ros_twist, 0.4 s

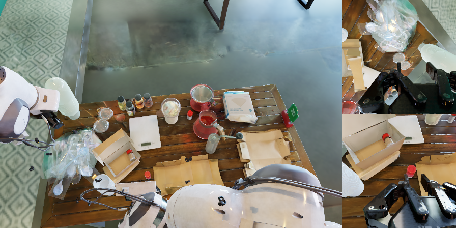R 275 116 98, 71 -1 -71, 1 -100 3, 32. L 483 419 322, 24 6 -97, 72 66 22, 58. Camera 44 9 1053, 50 -2 -87, -7 -100 -2

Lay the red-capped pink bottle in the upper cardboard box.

right_twist: {linear: {x: -0.011, y: -0.008, z: -0.016}, angular: {x: 0.04, y: -0.03, z: -0.02}}
right_gripper: {position: 0.033}
left_twist: {linear: {x: 0.000, y: 0.000, z: 0.000}, angular: {x: 0.00, y: 0.00, z: 0.00}}
left_gripper: {position: 0.058}
